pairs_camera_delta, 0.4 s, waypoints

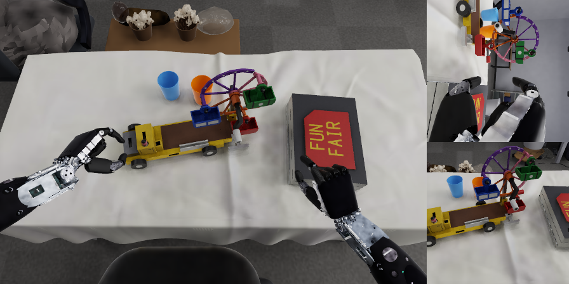R 199 56 648, -47 -70 53, -6 -57 -82, 52, tips 28 3 146, 17 76 143, 2 26 75, -14 30 76, -32 34 79. L -218 16 693, 66 -3 75, -18 -97 13, 25, tips -16 25 140, -5 74 136, 6 33 70, 22 35 69, 39 39 69. Camera 772, 0 -42 -91

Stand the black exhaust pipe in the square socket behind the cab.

R: position x=-25 y=+0 z=+9 rotation rx=+9.2 ry=+11.1 rz=-2.7 grip=-7 thumb thumb_x=+0 thumb_y=+3 thumb_z=+0 index index_x=+0 index_y=-2 index_z=+0 middle middle_x=+0 middle_y=+0 middle_z=+0 | L: position x=-6 y=+24 z=-25 rotation rx=+8.7 ry=+6.6 rz=-9.4 grip=+12 thumb thumb_x=+0 thumb_y=-2 thumb_z=+1 index index_x=+0 index_y=+1 index_z=+0
